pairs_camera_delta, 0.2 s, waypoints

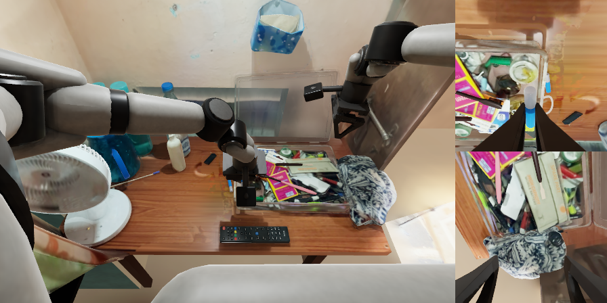R 291 -65 592, -1 70 71, 26 -69 68, 62. L 41 75 606, 1 56 83, -100 1 1, 9. Base. Camera 619, 0 -70 -72

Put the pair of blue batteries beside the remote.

R: position x=-1 y=+0 z=+0 | L: position x=+36 y=+16 z=-19 rotation rx=+0.7 ry=-4.6 rz=-4.0 grip=-9 | base forward=+0 left=+0 turn_left=+0.0
